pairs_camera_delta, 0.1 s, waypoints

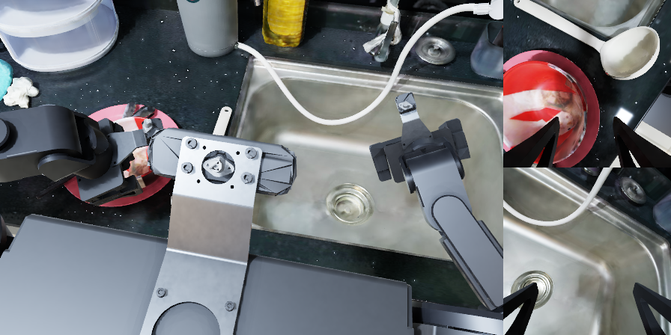R 286 -46 773, 17 -32 93, 91 -30 -27, 99. L -184 11 662, 28 26 92, 31 89 -34, 54. Camera 660, 0 -54 -84

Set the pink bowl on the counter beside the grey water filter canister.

L: position x=+3 y=+6 z=+24 rotation rx=-1.0 ry=-1.1 rz=+0.0 grip=-44
